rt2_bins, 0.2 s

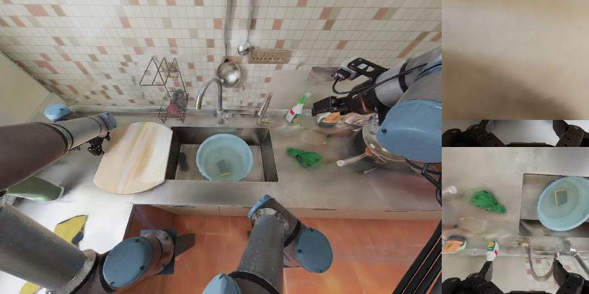R 376 -347 615, 47 2 -88, 1 100 2, 88. L 518 646 208, 0 -1 -100, -100 4 0, 87. Camera 67 2 966, 49 -2 -87, -4 -100 0

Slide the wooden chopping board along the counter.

0 128 128 128 128 128 128 0 124 120 129 128 128 127 0
